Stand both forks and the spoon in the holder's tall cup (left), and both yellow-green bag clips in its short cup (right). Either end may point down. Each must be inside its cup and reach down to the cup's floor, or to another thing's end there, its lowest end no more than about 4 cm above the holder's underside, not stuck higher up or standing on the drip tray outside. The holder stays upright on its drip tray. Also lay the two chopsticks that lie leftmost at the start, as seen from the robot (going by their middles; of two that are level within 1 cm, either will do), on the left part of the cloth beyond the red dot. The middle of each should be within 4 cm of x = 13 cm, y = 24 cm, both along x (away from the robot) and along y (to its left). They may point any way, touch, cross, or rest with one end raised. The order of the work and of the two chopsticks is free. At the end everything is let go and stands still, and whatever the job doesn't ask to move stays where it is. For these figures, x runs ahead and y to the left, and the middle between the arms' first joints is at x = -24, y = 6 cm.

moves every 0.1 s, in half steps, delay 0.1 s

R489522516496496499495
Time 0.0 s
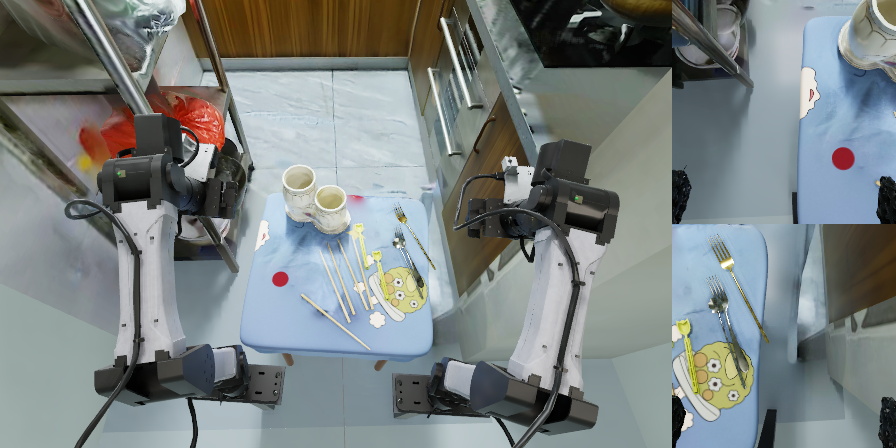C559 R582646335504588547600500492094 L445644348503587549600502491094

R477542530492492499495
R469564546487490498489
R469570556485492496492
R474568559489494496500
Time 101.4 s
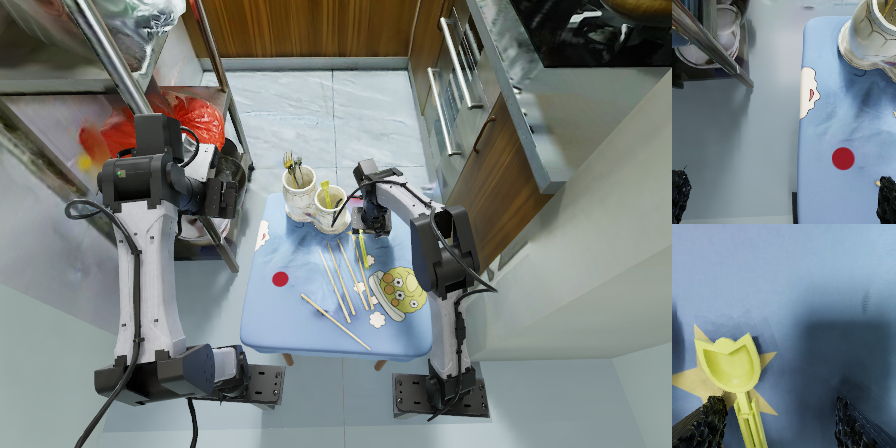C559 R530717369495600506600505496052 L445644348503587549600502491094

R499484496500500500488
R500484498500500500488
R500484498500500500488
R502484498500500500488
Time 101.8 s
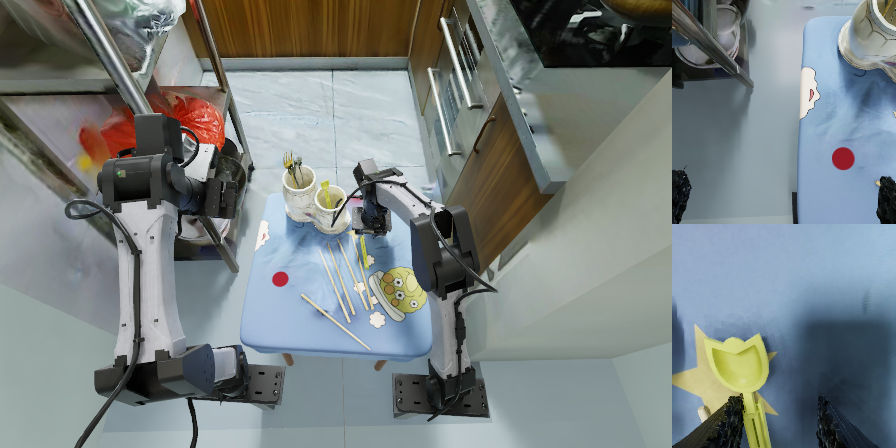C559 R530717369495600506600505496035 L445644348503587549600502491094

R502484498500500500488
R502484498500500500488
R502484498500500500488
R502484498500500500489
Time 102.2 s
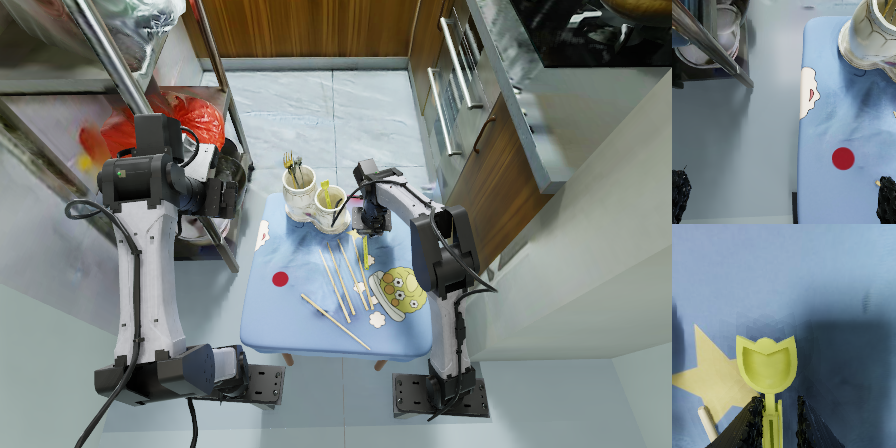C559 R530717369495600506600505496017 L445644348503587549600502491094

R500484498500500500492
R501486496500500500494
R501488496500500500495
R503488493498500500495
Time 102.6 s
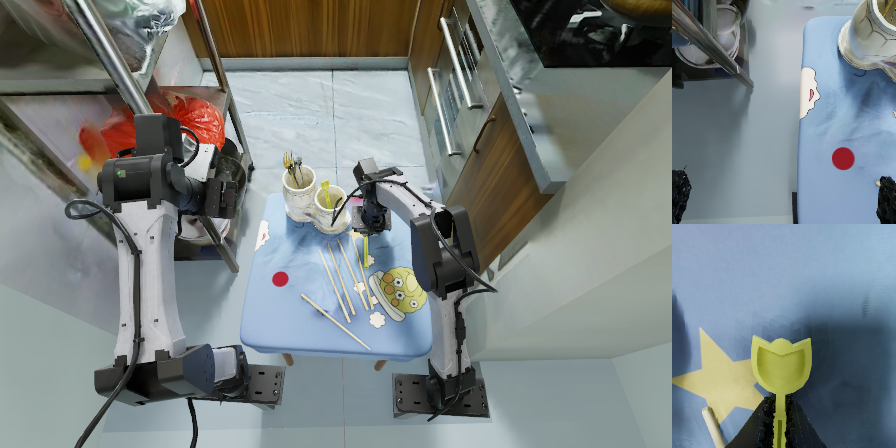C559 R530717370495600507600505496008 L445644348503587549600502491094

R503488493498500500495
R516464489498500500504
R532438484
R525404494511496502500
R517372507525492506500
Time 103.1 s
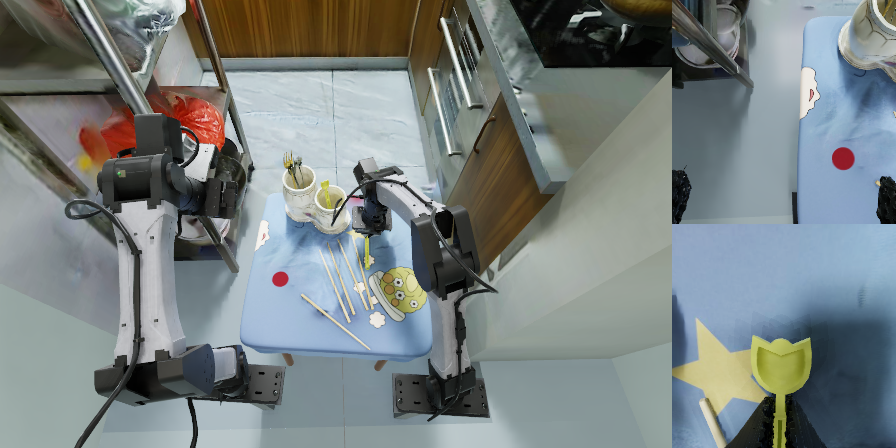C559 R531715369495600505600505496009 L445644348503587549600502491094

R496356523540488509500
R481358534546486508500
R472370537548486508500
R467378542552484507500
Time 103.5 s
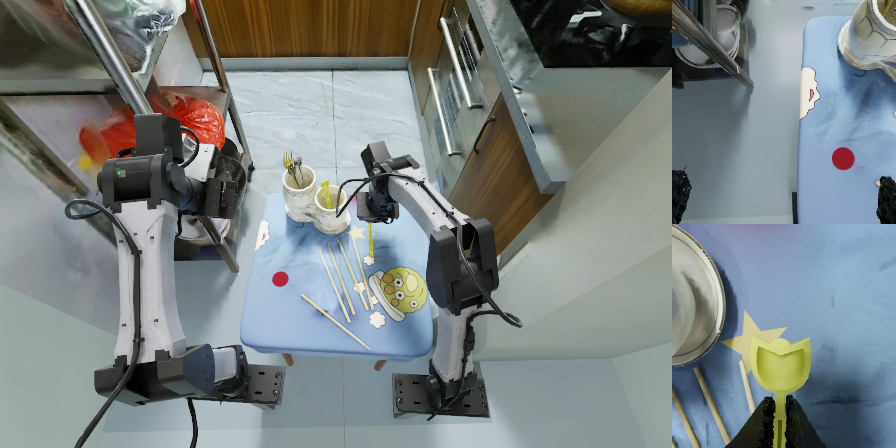C559 R530697371491597520600509501009 L445644348503587549600502491094

R461376545556484509500
R462368551563484510500
R464364551564484509500
R466366551564486509500
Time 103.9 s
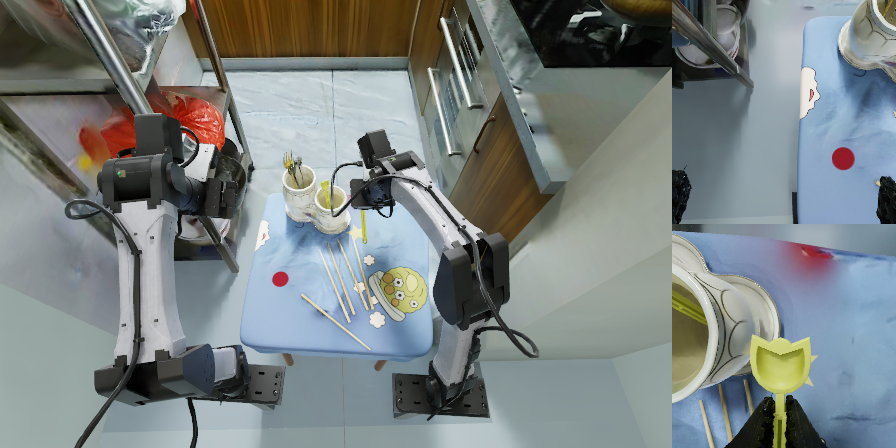C559 R524683375483591539599513511009 L445644348503587549600502491094

R467370544564486507500
R467374542564486507500
R468378538564486507500
R470380536566488509500
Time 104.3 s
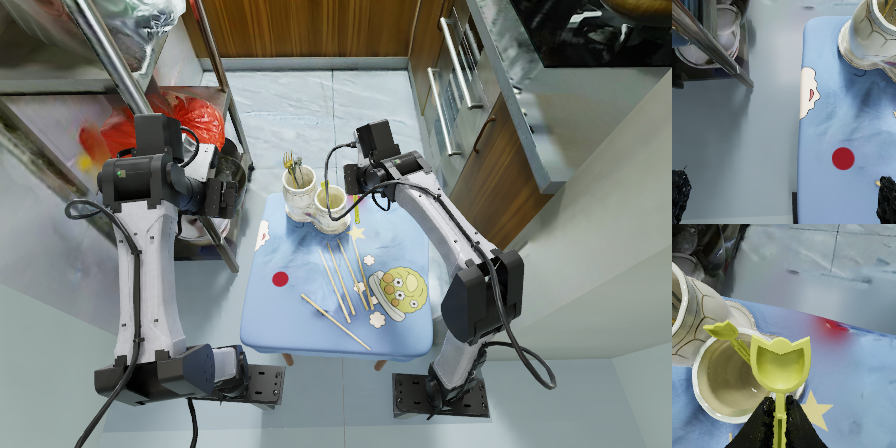C559 R518667380475577558597514522009 L445644348503587549600502491094

R470388536567488511500
R468392538569488510500
R466400540571488512500
R464406539571488512500
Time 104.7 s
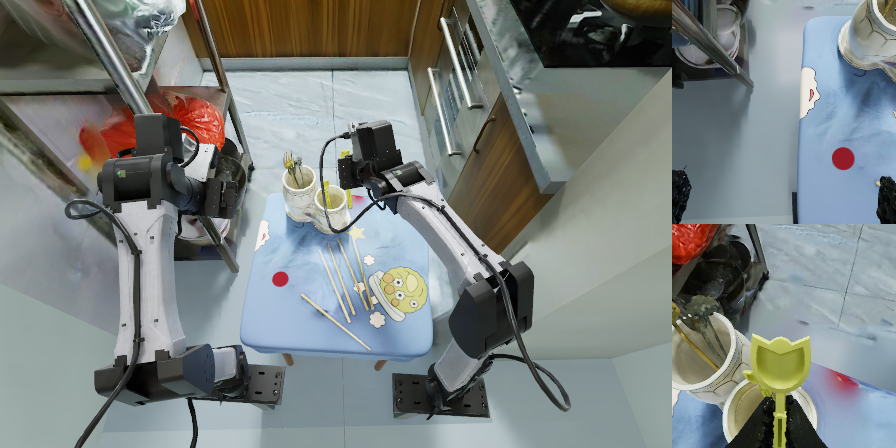C559 R513658384468561572594512532009 L445644348503587549600502491094

R466414536571488512500
R467416534567488515500
R473416529564490515500
R475418522557492514500
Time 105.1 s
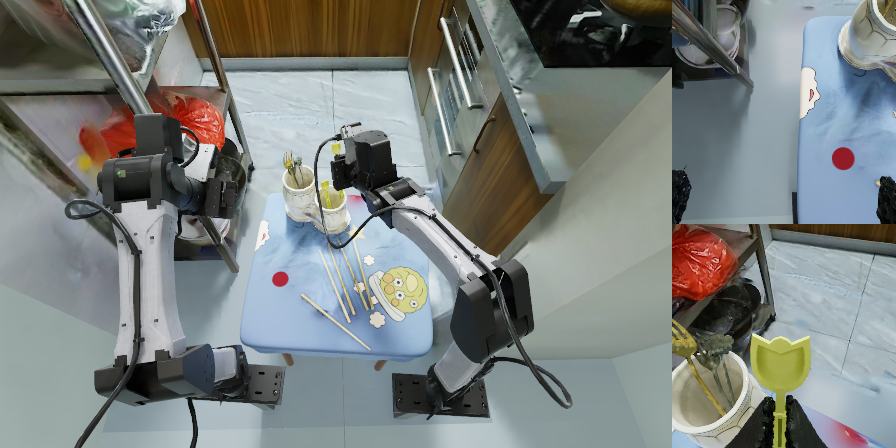C559 R508657388462544581592507539009 L445644348503587549600502491094

R477426518553492513500
R478438514549492512500
R480450514544492511500
R480458512540490509500
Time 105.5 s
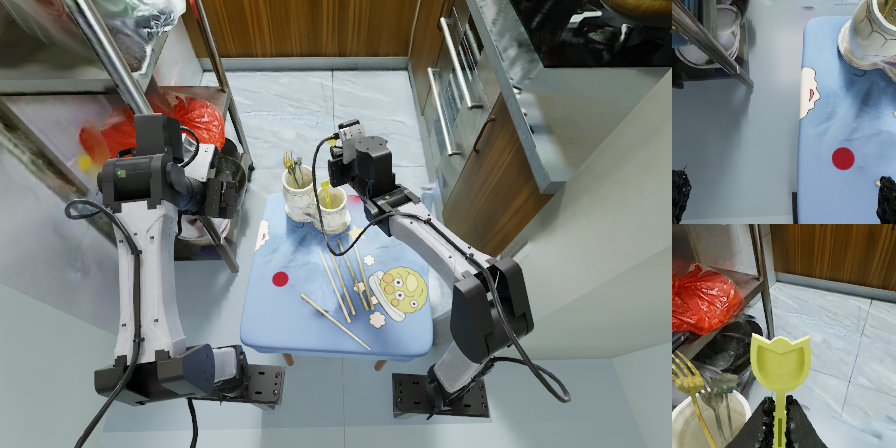C559 R506652391459528587591504542009 L445644348503587549600502491094

R481466509534492506500
R483476507525492504500
R486484502519494503500
R488486502515494504500
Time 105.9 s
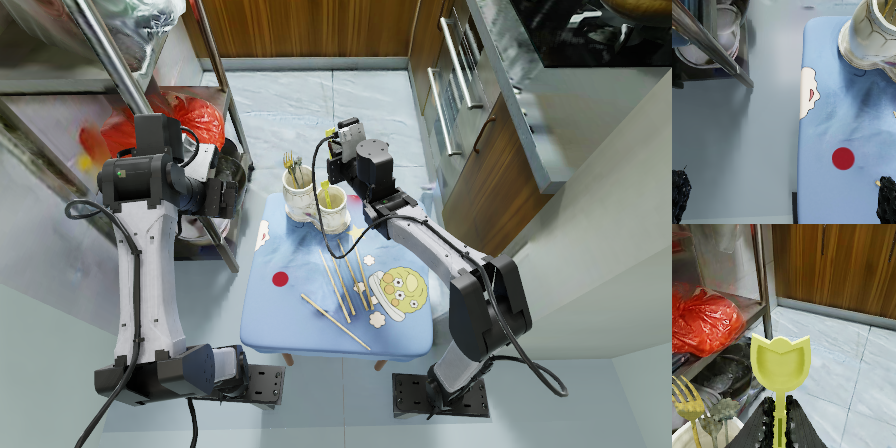C559 R504649392457519588590502543009 L445644348503587549600502491094

R490490500513494502500
R490492500513494502500
R490494500513494502500
R492494499511496502500
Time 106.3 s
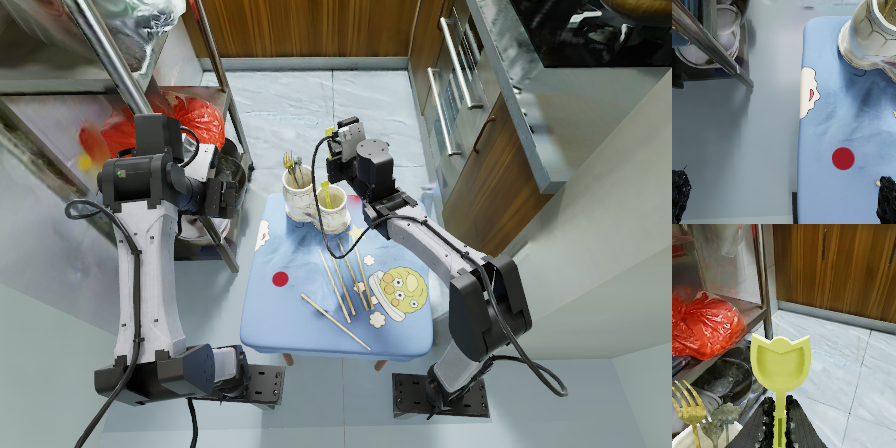C559 R504648392457517588590502544009 L445644348503587549600502491094

R492496499511496502500
R492496499511496502500
R492496499511496502500
R492496499511496502500
R492496499511496502500
R492496499511496502500
R492494501510496500500
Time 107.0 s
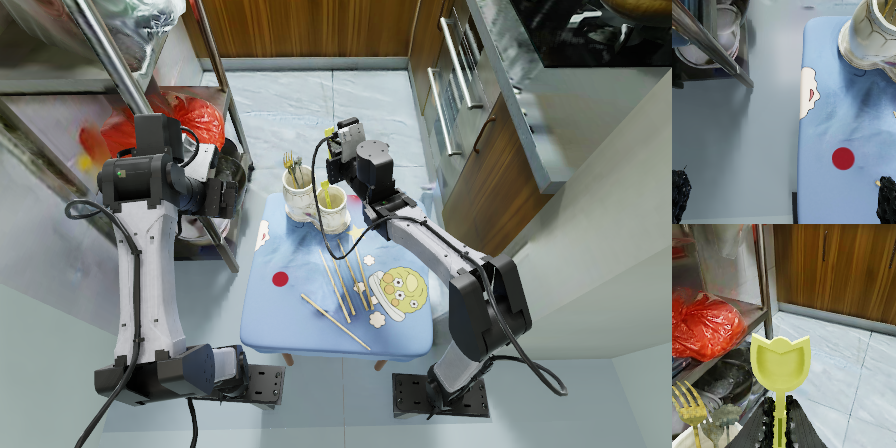C559 R504649392456517588590502544009 L445644348503587549600502491094

R494488503510496500500
R496486501508498501500
R498486500507498503500
R498490500
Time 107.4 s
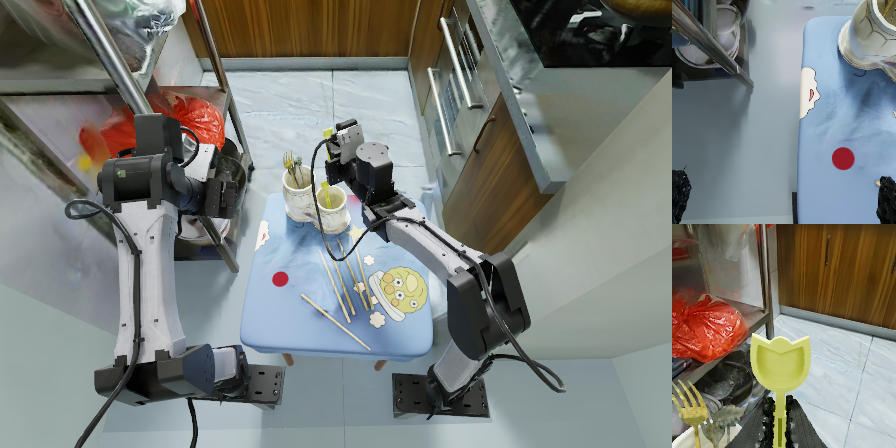C559 R503649392455515588589500545009 L445644348503587549600502491094

R498490500
R500492500
R500492500
R500492500
R500492500
R500492502
R500492502
R505510503504500499509
R511528506504498497500
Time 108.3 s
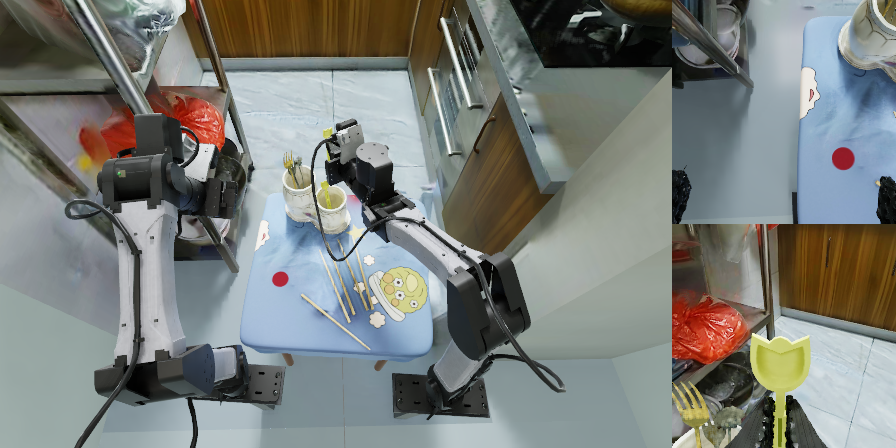C559 R503649392455514588589500546009 L445644348503587549600502491094

R515550504503498495500
R515560504503498493500
R514564498505500493500
R513562496507500493500
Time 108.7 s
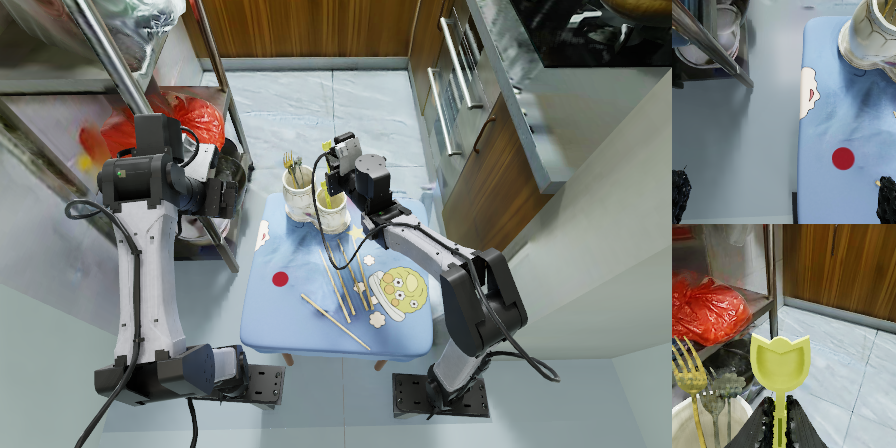C559 R503659391453518587588498548009 L445644348503587549600502491094

R514542498509500494500
R512536498510500496500
R510528498512500498500
R508530497510500498500
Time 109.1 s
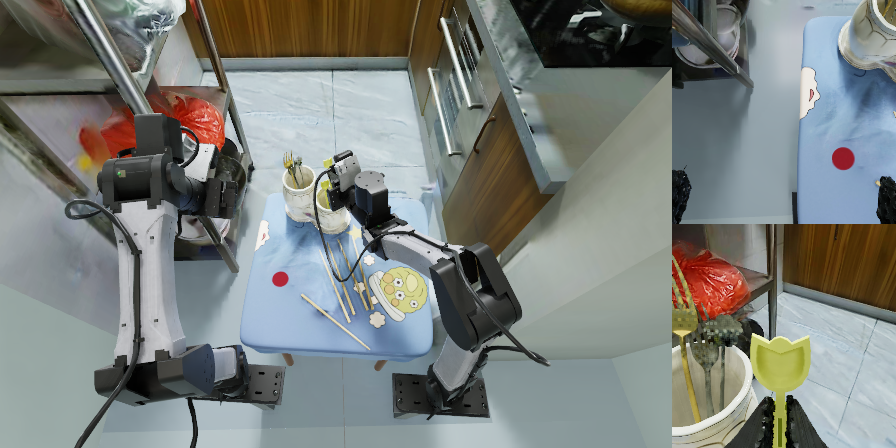C559 R504671389454521586587495548009 L445644348503587549600502491094

R506516501508500499500
R507508503510500498500
R507502503510502500500
R508510501508502499500
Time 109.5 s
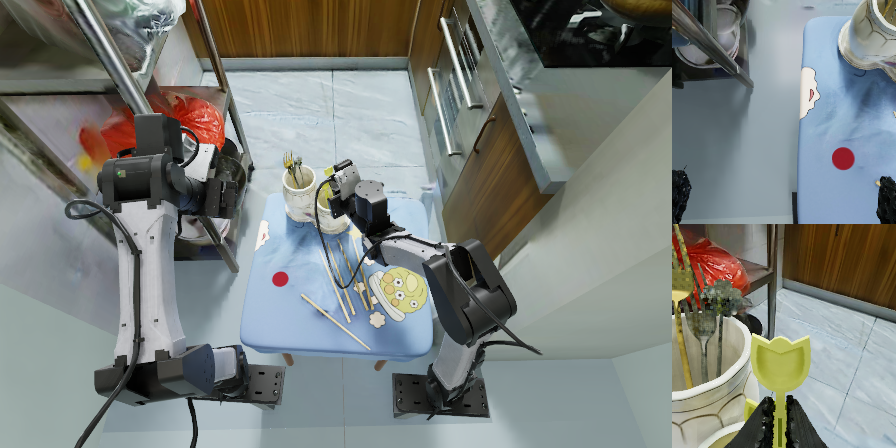C559 R504676388454521586587492549009 L445644348503587549600502491094

R509510503506502499500
R509506503506502499500
R507502503506502499500
R506504501506502499500
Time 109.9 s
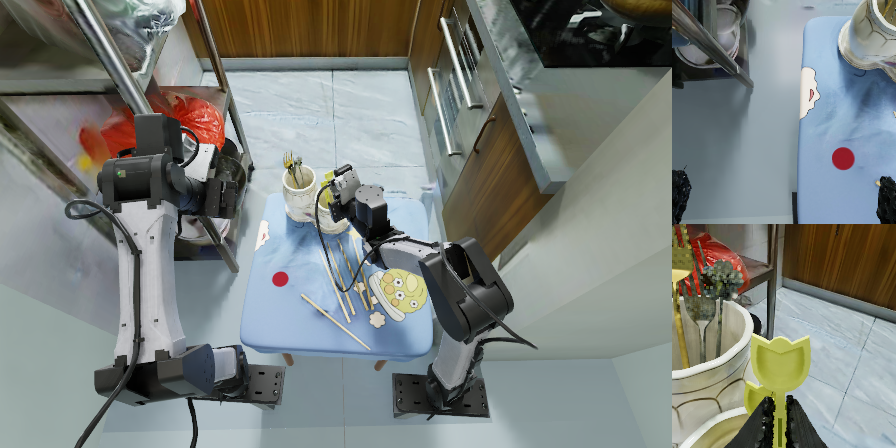C559 R505680387454522586587491549009 L445644348503587549600502491094

R506508501
R506510501
R505506503
R505498503
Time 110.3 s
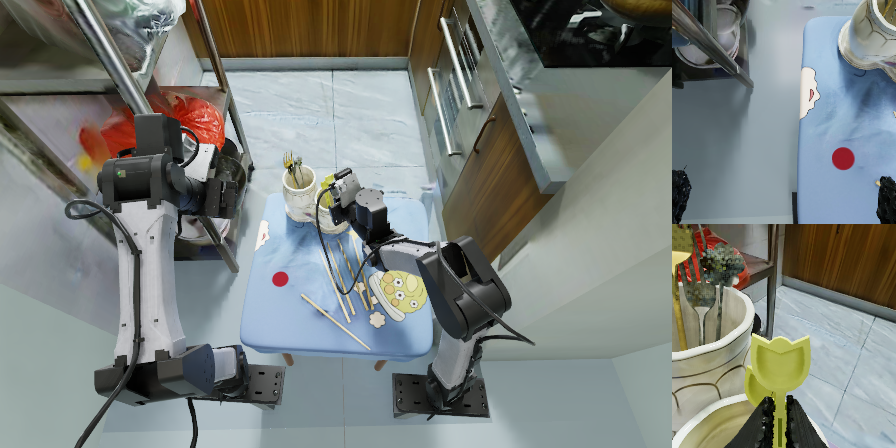C559 R505682387454522586587490549009 L445644348503587549600502491094

R505492503
R505490503
R505492503
R505492503
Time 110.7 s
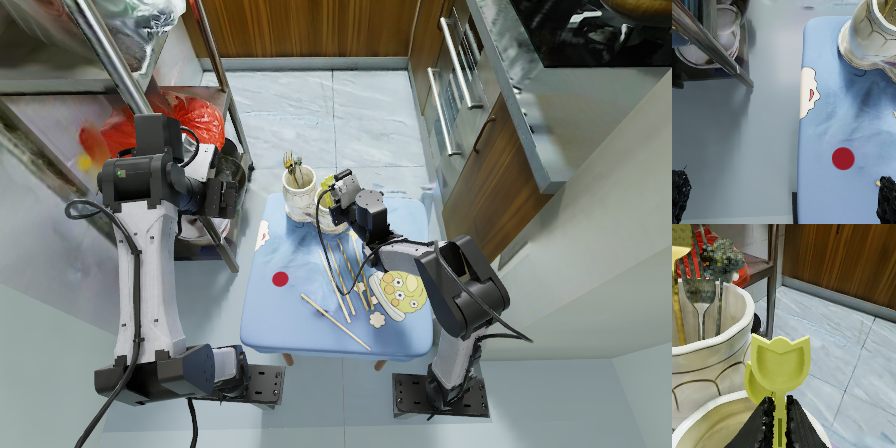C559 R505683387454522586587490549009 L445644348503587549600502491094

R505492503
R505492503
R505492503
R505492503
R505494503
R505496503
R504498501
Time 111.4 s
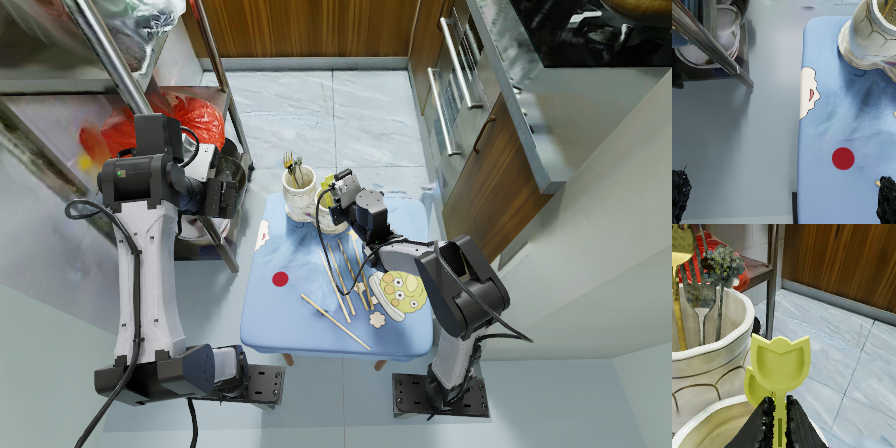C559 R505682387454520586587490549009 L445644348503587549600502491094

hold
hold
hold
R502498502
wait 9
R502504502500500500490 L520518486495492497494
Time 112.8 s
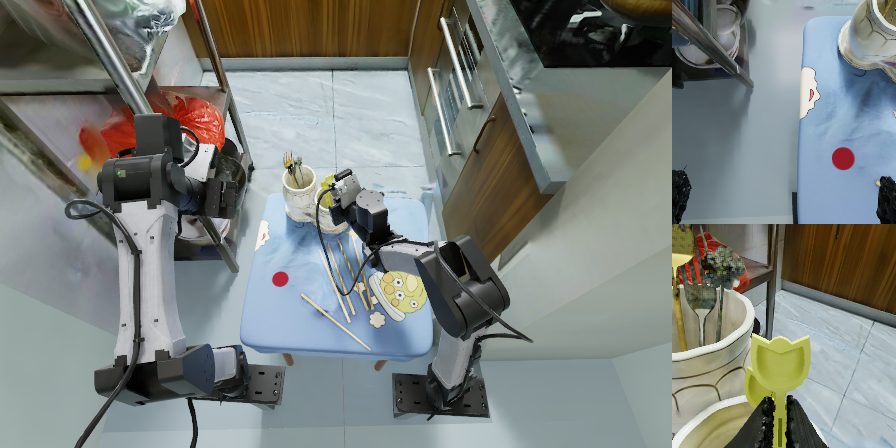C559 R505682387453520586587490549009 L445644348503587549600502491094

R502508502 L540536473491484493494
R502510502500500500492 L540538471491482493500
R502510502500500498514 L537536469493476495491
R502510502500500498514 L535536470493468495491
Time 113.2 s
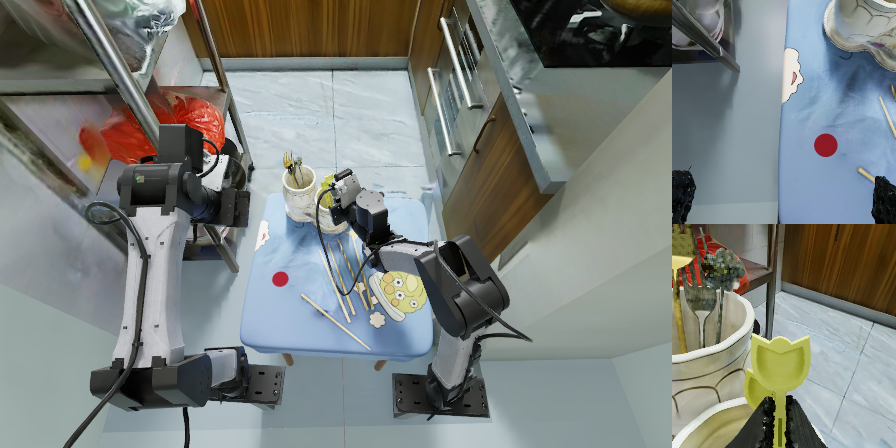C559 R505682387453519586587490549009 L451650344505590543600497493087

R502508500500500498512 L546546464491466493495
R502508500 L532534472495470495500
R502506500 L530536473495466495491
R502504502 L534538472495464495491
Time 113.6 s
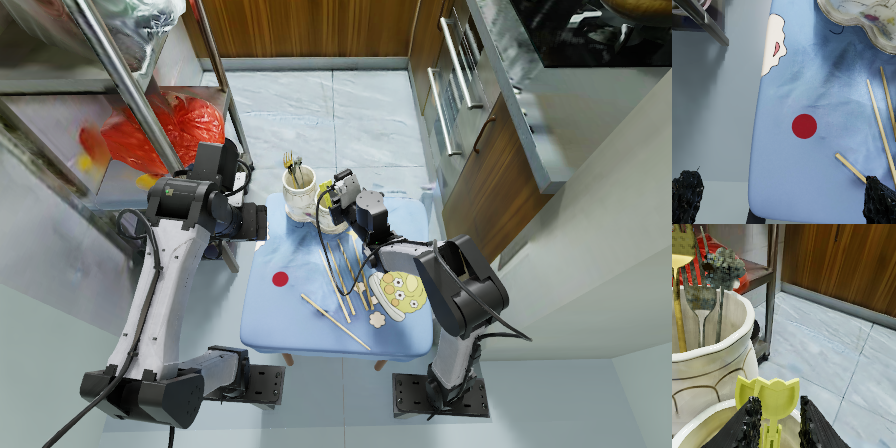C559 R505682387453519586586489549021 L459657338504593537600494503079

R502500502 L547548466491464493495
L530536475493468495500
R512494486492504499500 L528536477495464495490
R522488472487508498500 L534540474495464495490
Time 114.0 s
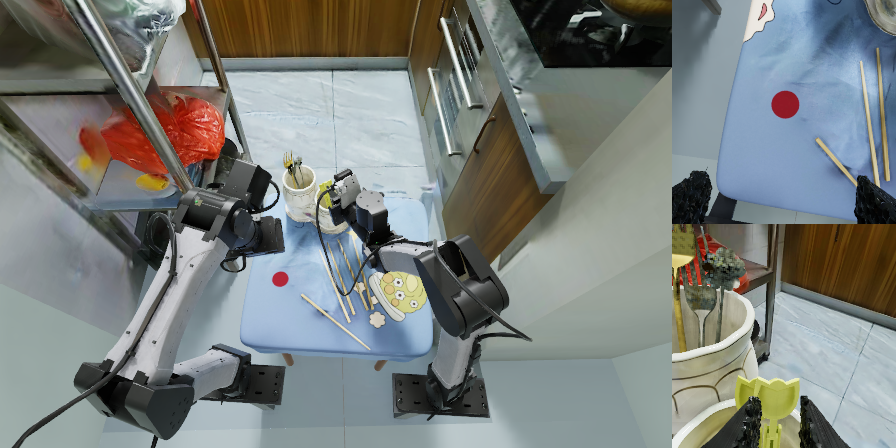C559 R505682387453519586586489549021 L467664333504595531598491515071

R529482458481512497500 L546550464493464493495
R524474461486512498500 L532538474495468495500
R534470460482514499500 L530538475495466495491
R547484453473516499500 L534540474495464495491
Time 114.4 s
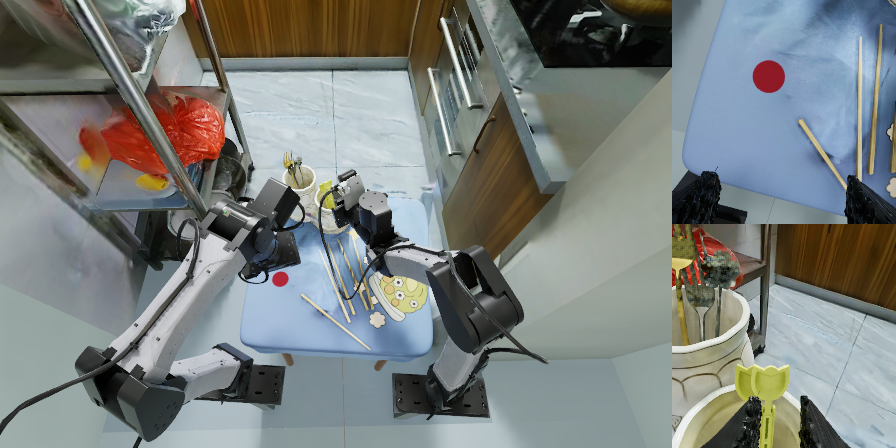C559 R508678383457522588588489546021 L475671327504597525596489527062

R561490445465520498500 L546552464491464493495
R553492454471518499500 L532540474493468495500
R562498459469518497512 L534542476491466495491
R575510463465520496512 L540548473489466496491
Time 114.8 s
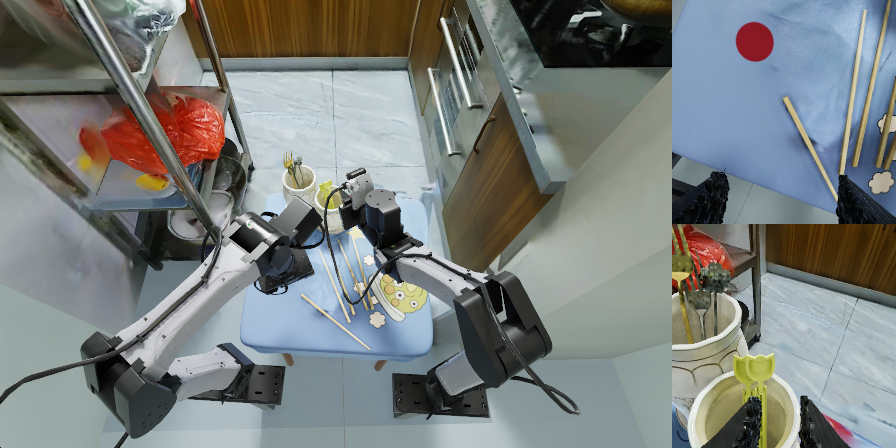C559 R513673377462529588591493541024 L482677322505598521591487539054

R589506462461524495507 L552562463485466494495
R574496469469520497500 L540552471487470496500
R572486469471518499509 L542550470487468494491
R574476471471520499509 L547552468486468492491
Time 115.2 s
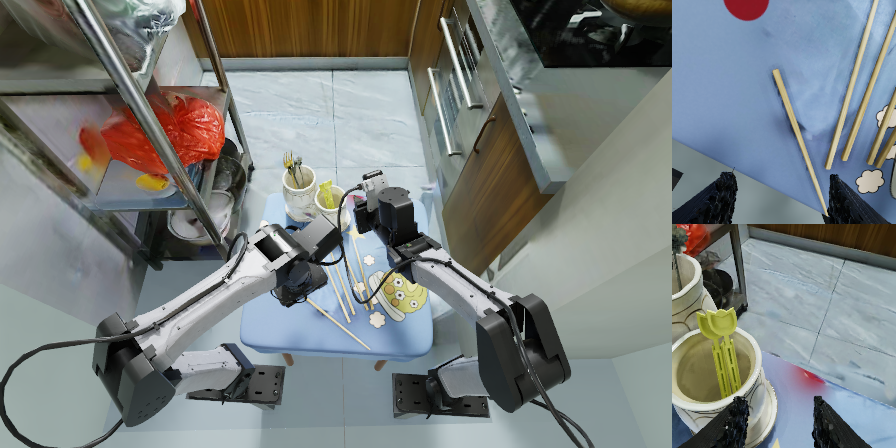C559 R524675373471543586594495534035 L490684317506599516585487550046

R586466469472522501505 L555562456483468493495
R566464472478516502500 L543552464485472494500
R565470466476516502509 L543552466485470494490
R567476462472516501509 L547554466485468493490
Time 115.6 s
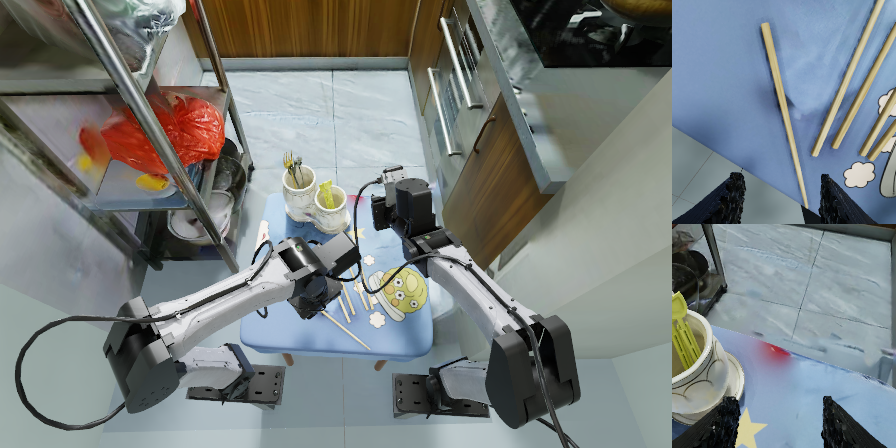C559 R535672371481552583597496525044 L498691313508599511578486560037

R572472459470516501505 L550562461483470493495
R558468462476512504500 L541554467485474494500
R548470459478510504509 L528548485487478496500
R538476459478508504509 L518544497489482498500
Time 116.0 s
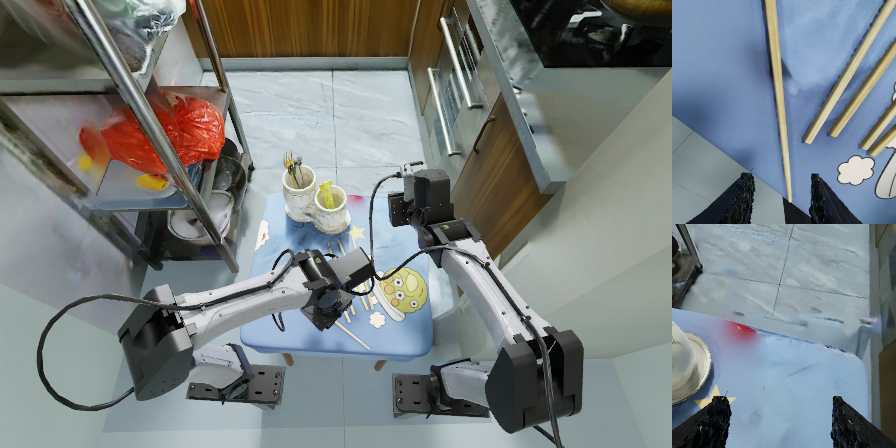C559 R547669369490561579599496516052 L505699308512599506570487570030

R534476462481506505505 L511546502492488499500
R531474466485506505500 L504544501492490501500
R525476467487504506500 L500538502492492501500
R517474469489502506500 L498532502494492503500
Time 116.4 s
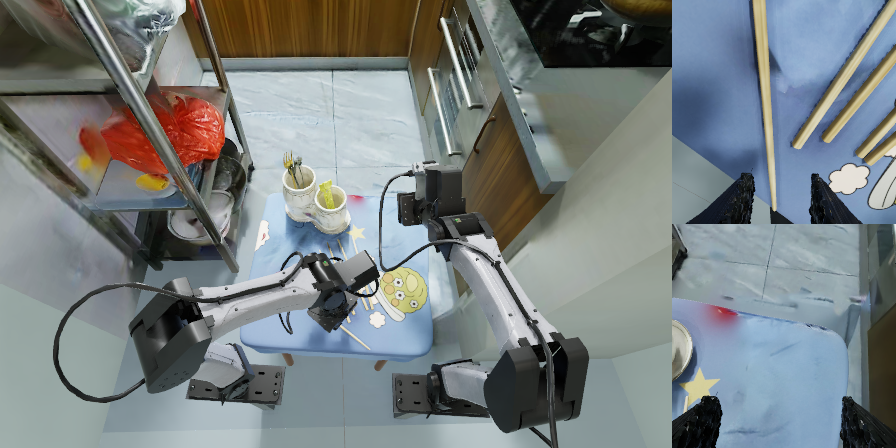C559 R553669366494567574599496511059 L509704309514599505567487573030

R515472471491500506500 L496530503494492503500
R514470473491500506500 L494530501493494505500
R514470473491500506500 L492532501493494505500
R510472474493500505500 L490530500493494505500
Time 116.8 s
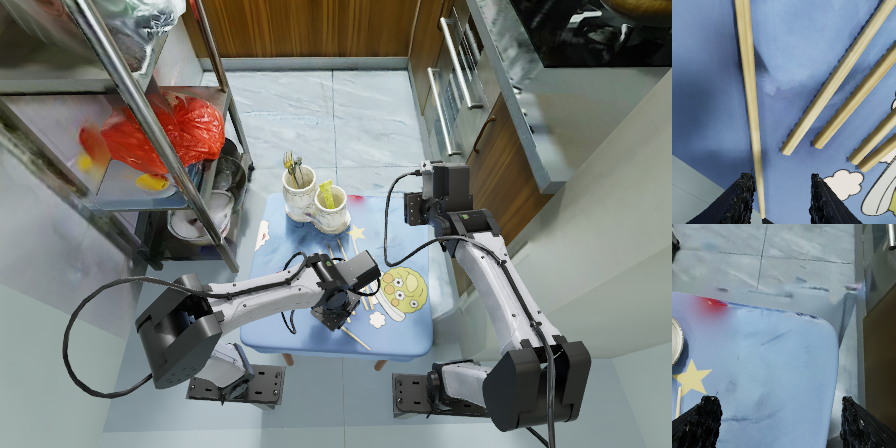C559 R556668365496569572600497508059 L510706310515599505566486574030

R504478477493498505500 L487526496493494505500
R500482478495498505500 L485520494493494505500
R499478480497496505500 L485518494493496507500
R497478482497496505500 L483518495493496507500
